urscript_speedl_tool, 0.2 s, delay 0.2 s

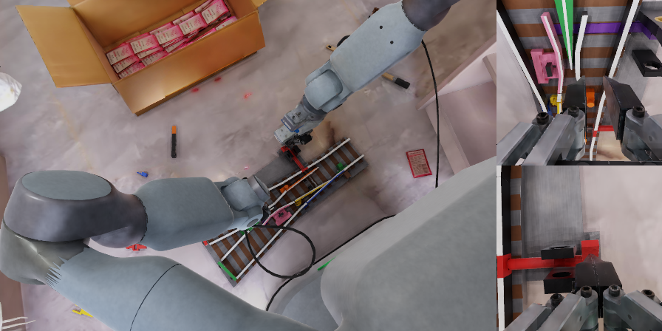R 117 1039 328, -21 97 -15, -59 0 81, 0. L 36 987 145, 19 97 14, -59 0 81, 16. Camera 1089, 0 97 25, 100 0 0

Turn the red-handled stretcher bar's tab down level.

speedl(in_tool([0.008, -0.001, 0.013, 0.00, 0.00, 0.00]), a=5) # right
rq_move(255) # right
speedl(in_tool([0.000, 0.000, 0.000, 0.00, 0.00, 0.00]), a=5) # left
rq_move(213) # left
